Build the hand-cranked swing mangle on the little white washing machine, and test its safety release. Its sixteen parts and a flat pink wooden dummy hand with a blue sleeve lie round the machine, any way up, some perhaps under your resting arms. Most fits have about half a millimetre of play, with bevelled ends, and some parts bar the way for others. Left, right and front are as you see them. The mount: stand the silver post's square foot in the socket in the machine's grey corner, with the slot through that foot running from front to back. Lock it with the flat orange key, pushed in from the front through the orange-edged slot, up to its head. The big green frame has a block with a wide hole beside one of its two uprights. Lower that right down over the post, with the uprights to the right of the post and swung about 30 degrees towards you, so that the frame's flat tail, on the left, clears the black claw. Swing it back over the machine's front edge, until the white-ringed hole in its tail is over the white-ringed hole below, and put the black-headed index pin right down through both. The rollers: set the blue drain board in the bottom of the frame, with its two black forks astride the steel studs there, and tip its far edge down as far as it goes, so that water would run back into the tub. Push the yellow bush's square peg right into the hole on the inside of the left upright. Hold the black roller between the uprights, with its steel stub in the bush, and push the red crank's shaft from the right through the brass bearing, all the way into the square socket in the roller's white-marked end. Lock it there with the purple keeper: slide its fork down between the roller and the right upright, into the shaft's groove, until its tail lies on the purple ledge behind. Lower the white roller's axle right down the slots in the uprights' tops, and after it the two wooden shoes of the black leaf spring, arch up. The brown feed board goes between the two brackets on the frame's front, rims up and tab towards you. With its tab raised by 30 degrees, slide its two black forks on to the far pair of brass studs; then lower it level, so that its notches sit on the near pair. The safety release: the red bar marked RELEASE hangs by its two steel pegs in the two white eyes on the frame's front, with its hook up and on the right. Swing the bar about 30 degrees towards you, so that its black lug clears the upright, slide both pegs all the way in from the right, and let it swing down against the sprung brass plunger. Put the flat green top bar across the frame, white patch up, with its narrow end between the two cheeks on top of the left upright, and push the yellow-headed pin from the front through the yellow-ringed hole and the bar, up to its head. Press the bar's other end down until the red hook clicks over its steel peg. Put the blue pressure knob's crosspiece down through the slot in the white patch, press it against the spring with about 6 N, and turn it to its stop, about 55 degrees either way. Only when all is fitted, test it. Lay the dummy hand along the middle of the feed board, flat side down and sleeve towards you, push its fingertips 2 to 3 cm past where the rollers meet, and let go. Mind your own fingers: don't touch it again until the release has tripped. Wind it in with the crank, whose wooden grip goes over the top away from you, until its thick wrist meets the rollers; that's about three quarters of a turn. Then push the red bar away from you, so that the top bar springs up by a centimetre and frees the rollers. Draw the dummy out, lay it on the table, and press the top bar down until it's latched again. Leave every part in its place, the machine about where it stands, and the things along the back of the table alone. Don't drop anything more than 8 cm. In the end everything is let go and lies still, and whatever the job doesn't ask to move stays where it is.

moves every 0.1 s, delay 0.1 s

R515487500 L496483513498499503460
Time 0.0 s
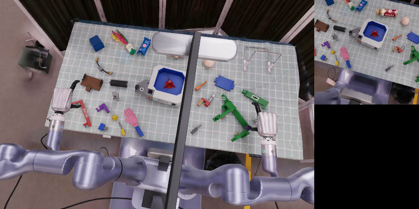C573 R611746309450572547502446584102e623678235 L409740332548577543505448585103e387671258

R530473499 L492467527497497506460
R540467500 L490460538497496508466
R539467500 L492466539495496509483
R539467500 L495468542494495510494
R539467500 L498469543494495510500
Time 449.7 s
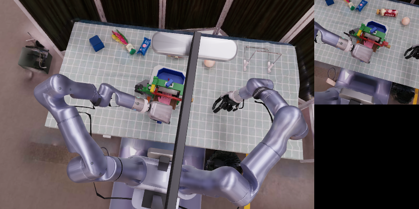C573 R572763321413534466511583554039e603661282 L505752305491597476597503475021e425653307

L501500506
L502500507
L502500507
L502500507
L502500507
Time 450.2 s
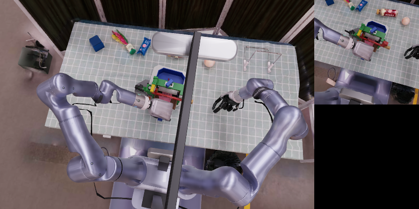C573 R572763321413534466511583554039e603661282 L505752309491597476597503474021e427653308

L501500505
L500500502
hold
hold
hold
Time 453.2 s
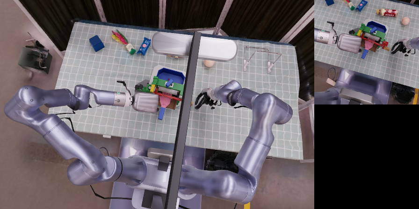C573 R551766327419548466514572568040e587653291 L489737319504599509598497482021e408646291

L478492512516493492500
L481494510516493492500
L484495508515493493500
L488497506515493492500
L490498506516494492500e479535476
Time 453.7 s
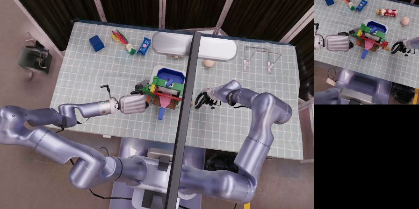C573 R551766327419548466514572568040e586653291 L480734324514590541599489490021e396656279

L492501504516494492500
L494502504517494493500
L498505502516494492500
L500506501516494492500
L504508498516494492500
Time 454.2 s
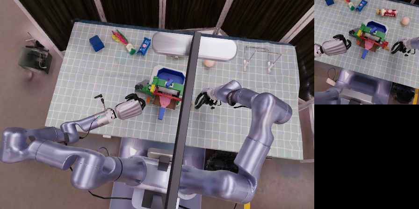C573 R551766327419548466514572568040e586653291 L478736326518573566598480495021e390675269

L506510497517494492500
L507510496512496494500
L507508496507498496500
L506505498506498497500
L505506498505498498500
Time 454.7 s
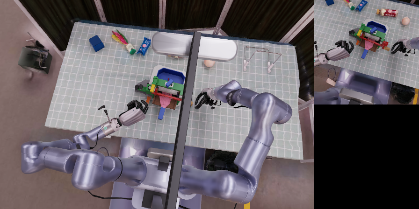C573 R551766327419548466514572568040e586653291 L481740325519555582596472496021e393696262

L504505498504498498500
L504505498504498498500
L504504498504499498500
L503503499503499499500
hold
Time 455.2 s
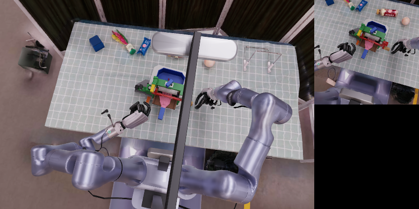C573 R551766327419548466514572568040e586653291 L483743324519548586595469496021e397704260

hold
hold
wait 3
R493500501
R487500502
R487501501
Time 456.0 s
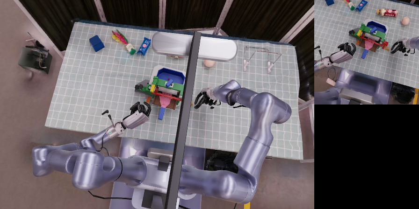C573 R549766328419549466514571568040e585653292 L483743324519547586595469496021e397705259

R491501501
R492501501
R492500501
R496501500
R496501500
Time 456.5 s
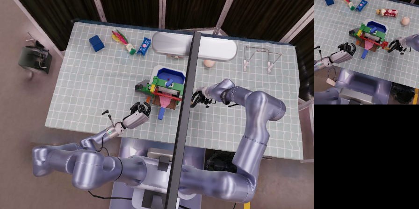C573 R545766329419549466514571569040e582653293 L483743324519547586595469496021e397705259

R494501500
R493501500
R494501500
R497501499
hold
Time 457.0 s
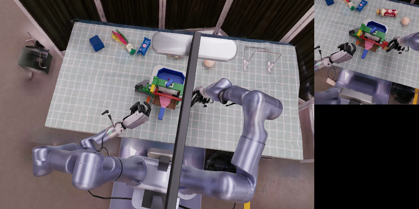C573 R542766329419549466514571569040e580653294 L483743324519547586595469496021e397705259

R500501499500500499460
R500500499500500499460
R499500498500500500485
R499501498500500500487
R500501499500500500487
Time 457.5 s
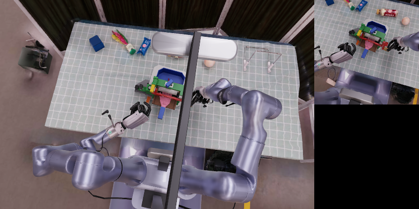C573 R542766329420549467515571569017e579652294 L483743324519547586595469496021e397705259

R500500499499500500487
hold
hold
hold
hold
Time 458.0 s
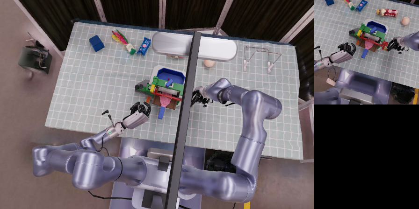C573 R542766329420549466515571569017e579652294 L483743324519547586595469496021e397705259

R499498497
R499496496
R499494496
R499494497
R500493498
R500492499
